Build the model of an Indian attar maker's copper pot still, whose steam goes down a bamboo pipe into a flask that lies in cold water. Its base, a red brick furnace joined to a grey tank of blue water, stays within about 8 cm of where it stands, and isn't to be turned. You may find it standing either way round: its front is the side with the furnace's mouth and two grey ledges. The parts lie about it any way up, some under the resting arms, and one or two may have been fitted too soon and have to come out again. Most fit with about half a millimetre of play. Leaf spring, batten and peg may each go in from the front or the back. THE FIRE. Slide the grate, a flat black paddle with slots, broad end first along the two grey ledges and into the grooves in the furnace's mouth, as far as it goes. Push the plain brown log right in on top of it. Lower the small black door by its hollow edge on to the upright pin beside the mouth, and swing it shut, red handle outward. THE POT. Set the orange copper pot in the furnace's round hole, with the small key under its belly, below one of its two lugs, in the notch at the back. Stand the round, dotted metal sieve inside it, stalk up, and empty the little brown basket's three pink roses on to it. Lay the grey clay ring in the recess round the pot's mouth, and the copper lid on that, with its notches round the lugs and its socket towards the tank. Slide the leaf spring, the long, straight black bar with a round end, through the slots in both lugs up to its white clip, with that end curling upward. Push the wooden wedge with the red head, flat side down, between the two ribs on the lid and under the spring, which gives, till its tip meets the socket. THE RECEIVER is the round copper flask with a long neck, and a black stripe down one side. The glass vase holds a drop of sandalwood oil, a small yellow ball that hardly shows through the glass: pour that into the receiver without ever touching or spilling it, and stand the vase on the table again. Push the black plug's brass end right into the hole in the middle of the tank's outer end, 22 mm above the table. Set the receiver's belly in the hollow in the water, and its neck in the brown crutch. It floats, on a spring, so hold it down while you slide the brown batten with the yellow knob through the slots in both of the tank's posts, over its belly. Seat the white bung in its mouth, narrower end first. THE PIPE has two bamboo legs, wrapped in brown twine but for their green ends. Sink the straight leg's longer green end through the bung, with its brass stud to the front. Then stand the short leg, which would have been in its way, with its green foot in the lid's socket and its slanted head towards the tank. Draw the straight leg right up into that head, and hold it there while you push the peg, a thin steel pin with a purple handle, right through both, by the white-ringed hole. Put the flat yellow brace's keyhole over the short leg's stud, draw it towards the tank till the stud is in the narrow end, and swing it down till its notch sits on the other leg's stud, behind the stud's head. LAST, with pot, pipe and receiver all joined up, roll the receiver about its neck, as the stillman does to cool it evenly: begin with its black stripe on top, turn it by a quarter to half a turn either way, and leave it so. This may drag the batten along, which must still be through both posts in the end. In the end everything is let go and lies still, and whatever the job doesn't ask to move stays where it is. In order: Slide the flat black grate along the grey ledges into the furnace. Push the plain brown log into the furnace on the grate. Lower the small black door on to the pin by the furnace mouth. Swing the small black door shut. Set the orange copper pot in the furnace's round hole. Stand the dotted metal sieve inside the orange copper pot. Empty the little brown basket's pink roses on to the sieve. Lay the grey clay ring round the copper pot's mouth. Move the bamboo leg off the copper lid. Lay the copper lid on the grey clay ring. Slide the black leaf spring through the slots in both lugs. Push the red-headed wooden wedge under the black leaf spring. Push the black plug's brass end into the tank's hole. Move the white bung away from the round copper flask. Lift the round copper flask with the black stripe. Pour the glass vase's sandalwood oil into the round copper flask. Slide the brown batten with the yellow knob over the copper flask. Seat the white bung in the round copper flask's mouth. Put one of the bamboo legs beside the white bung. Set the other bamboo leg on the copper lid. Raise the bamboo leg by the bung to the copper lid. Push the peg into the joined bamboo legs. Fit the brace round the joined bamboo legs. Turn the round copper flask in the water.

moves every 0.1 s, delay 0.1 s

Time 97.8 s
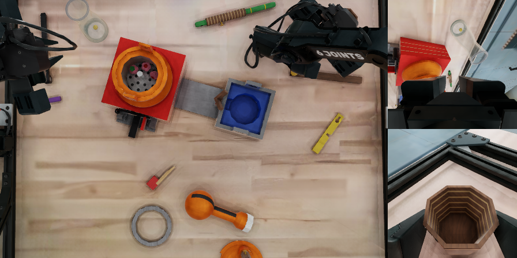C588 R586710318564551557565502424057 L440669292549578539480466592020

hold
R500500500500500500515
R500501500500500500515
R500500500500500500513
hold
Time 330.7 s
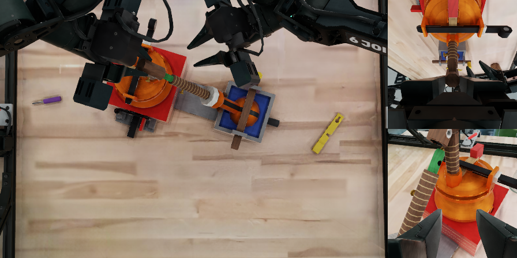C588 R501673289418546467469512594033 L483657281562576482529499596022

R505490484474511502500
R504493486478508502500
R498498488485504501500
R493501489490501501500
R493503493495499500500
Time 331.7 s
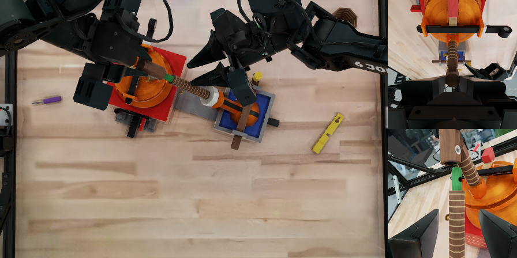C588 R500671281412531464482549586037 L483657281562576482529499596022

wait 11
R494502498
R488502495501501500500
R484503493
R483504494
R487503495
R493502498
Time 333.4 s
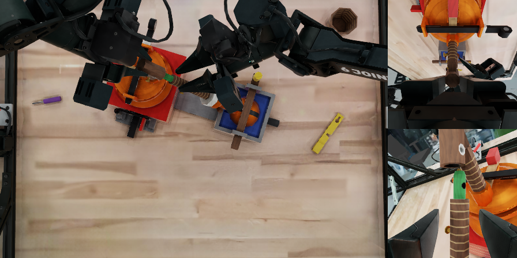C588 R494673278412532465483547586037 L483657281562576482529499596022

R497500499500500501463
R499500500500500501463
R500500500500500500476
R500500500500500499484
R499499500500500500484
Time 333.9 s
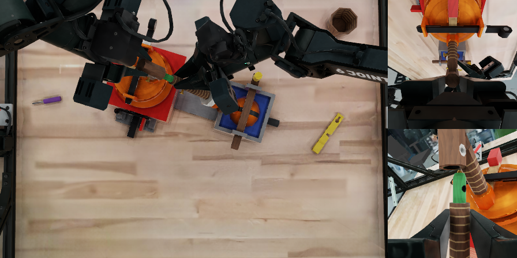C588 R493673278412531465483548586017 L483657281562576482529499596022

R500500499500500500484
hold
hold
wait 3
R500498500499498502490
R501497499498496504490
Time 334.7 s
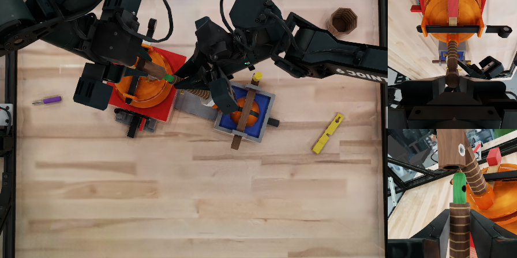C588 R493673278412531465483548586018 L483657281562576482529499596022

R502497498497495505490
R503496498497495506490
R502497500498497504490
R502498499499498503490
R499497500
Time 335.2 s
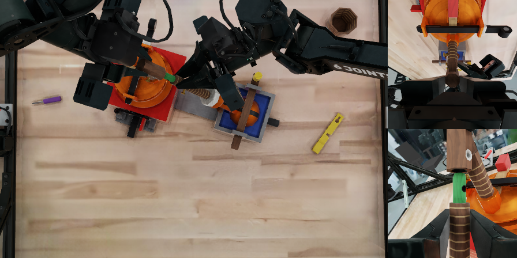C588 R494671278412523458474549583018 L483657281562576482529499596022

R498497501
R496496501
R496495502
R497496501
R498497501
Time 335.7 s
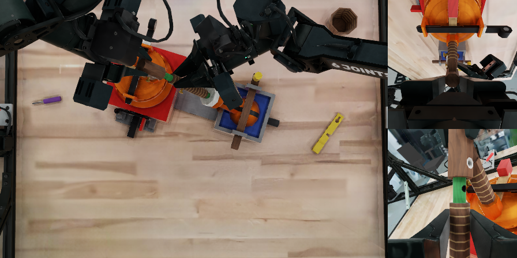C588 R493670278412522458472549583018 L483657281562576482529499596022

R498498500
hold
hold
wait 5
R498497501
R496495501
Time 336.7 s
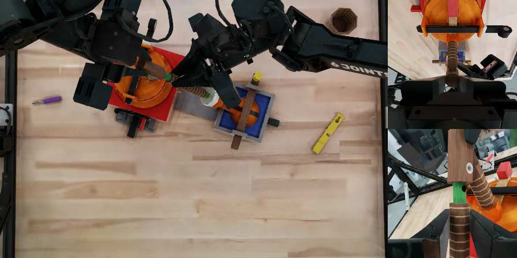C588 R492669278412522458472549583018 L483657281562576482529499596022

R494493501
R493492502
R495493501
R496496501
R498498501
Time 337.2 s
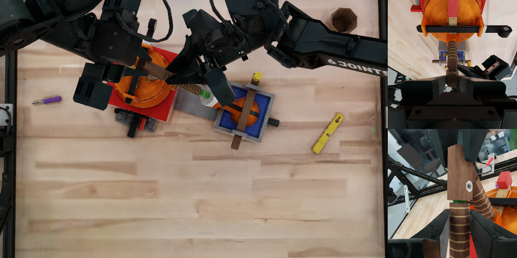C588 R489666279412522458472549583018 L483657281562576482529499596022

hold
hold
hold
L500500500500500500514
L500500500500500500511
L501500500500500500509
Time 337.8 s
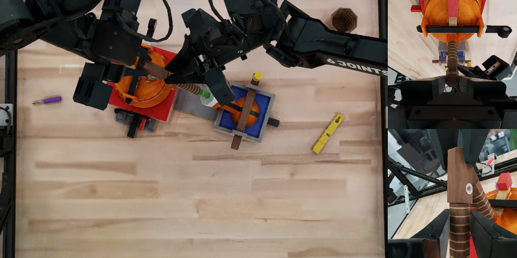C588 R489666279412522458472549582018 L482657281562576482529499596026

hold
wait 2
L496495501
L492490502
L489488503
L489487503
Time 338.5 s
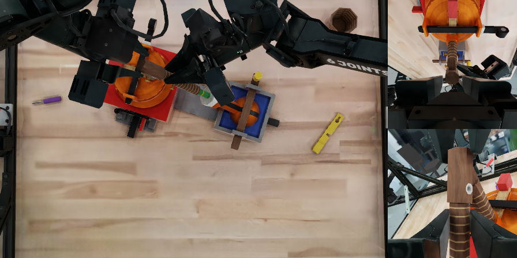C588 R489666279412522458472549582018 L481655282562576482529499596031

L492490502
L495493502
L498497501
hold
hold
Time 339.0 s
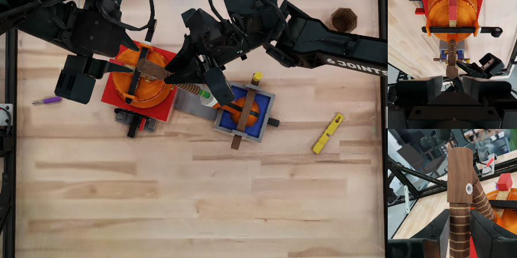C588 R489666279412522458472549582018 L478651283562576482529499596031

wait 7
L497496501500499501500
L494490502
L486495502500496504500
L480503502500493507500
L472521501500491511500
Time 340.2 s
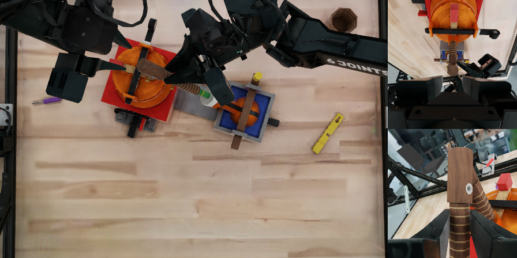C588 R489666279412522458472549582018 L474649283560578483526500597031

L468534500499489514500
L462546498499489517500
L458550498500488518500
L457549496500489518500
L459545496501490516500
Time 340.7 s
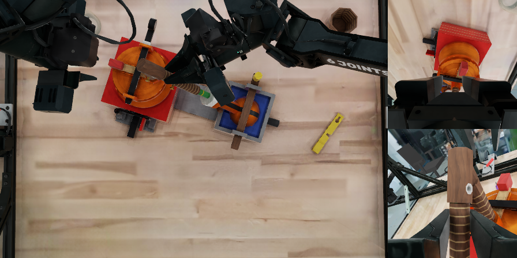C588 R489666279412522458472549582018 L456668282539592492507506600031

L466535495501492513500
L472528496501494510500
L479519497501495507500
L485514497501497505500
L490509499500498504500
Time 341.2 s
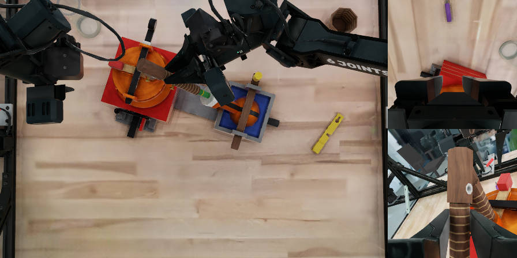C588 R489666279412522458472549582018 L441683280522598496494505600031

L494505499
L497502500
hold
hold
hold
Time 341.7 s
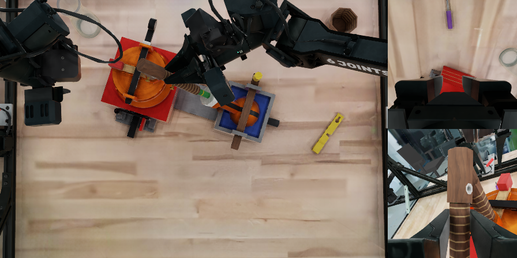C588 R489666279412522458472549582018 L439685279519598496493505600031

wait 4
L495505498501498502500
L490509498501497504500
L478521495501496508500
L469530494501494510500
L466542493502494511500
L467549494502494511500
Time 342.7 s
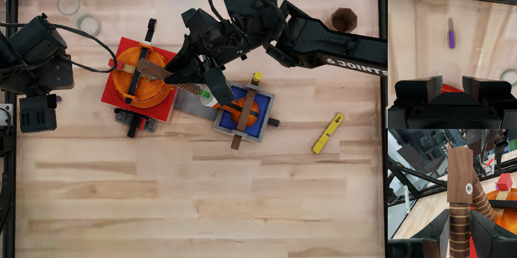C588 R489666279412522458472549582018 L429694276508600499487502599031

L480544495501496507500
L491536498501498503500
L499527500
L500523500
L500515500
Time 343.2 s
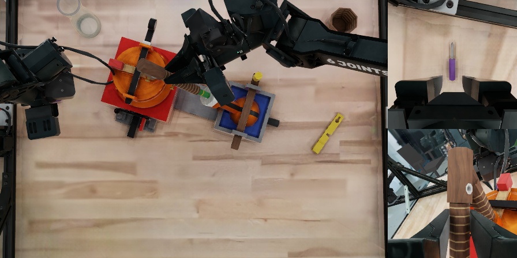C588 R489666279412522458472549582018 L422713275500600501482499598031

L500509500
L501504501500500499468
L500502501500500500468
L500500500500500500480
L500500500500500500490
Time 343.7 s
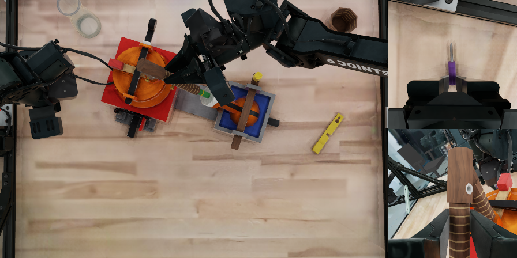C588 R489666279412522458472549582018 L422716275500600501482499598010

L500500500500499500491
L500500500500499500491
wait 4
L500494500
L499490499
L505478502500499499491
L509469504499497498491
L520456508498491494491
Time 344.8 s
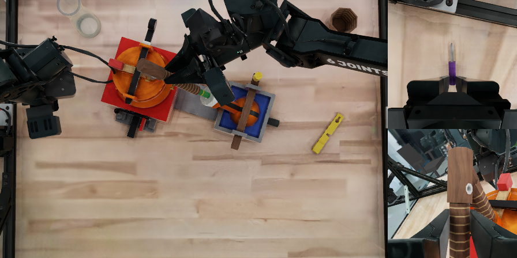C588 R489666279412522458472549582018 L423710275501600501481499598010

L529448511497487492491
L537443513495483489491
L539443514494481488491
L542445514492479487491
L544446515491478486491
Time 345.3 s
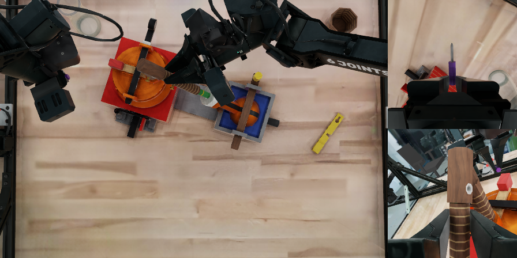C588 R489666279412522458472549582018 L439684282518598497456510589010

L547451516489478486491
L550454518488478485491
L554462520485478485491
L558467521483478484491
L559478521481480485491
